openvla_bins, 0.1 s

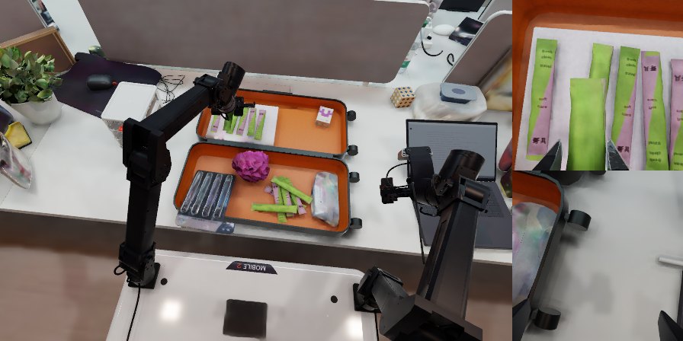R 375 43 749, -6 -5 100, 100 -5 6, 88. L -88 -205 962, 2 -3 100, 100 5 -2, 25. Camera 842, 2 -52 -85

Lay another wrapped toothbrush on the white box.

128 128 128 128 128 128 255 122 124 142 129 128 131 0
